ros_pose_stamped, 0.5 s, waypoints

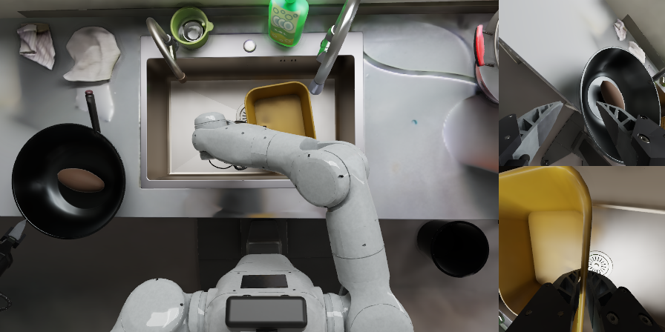R 397 35 159, 13 -34 -93, -13 93 -35, 6. L 127 636 313, 54 0 -84, 59 -72 38, 56. Camera 286 3 1243, 1 4 -100, 0 -100 -4
right_pose: {position: {x: 0.3974, y: 0.0354, z: 0.1592}, orientation: {x: -0.076, y: 0.980, z: -0.176, w: 0.054}}
right_gripper: {position: 0.0064}
left_pose: {position: {x: 0.1273, y: 0.6364, z: 0.3128}, orientation: {x: 0.888, y: 0.361, z: 0.262, w: 0.107}}
left_gripper: {position: 0.0564}

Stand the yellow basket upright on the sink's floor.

right_pose: {position: {x: 0.3907, y: 0.0657, z: 0.0905}, orientation: {x: -0.088, y: 0.977, z: -0.186, w: 0.052}}
right_gripper: {position: 0.0000}
left_pose: {position: {x: 0.1280, y: 0.6357, z: 0.3133}, orientation: {x: 0.891, y: 0.356, z: 0.261, w: 0.109}}
left_gripper: {position: 0.0554}
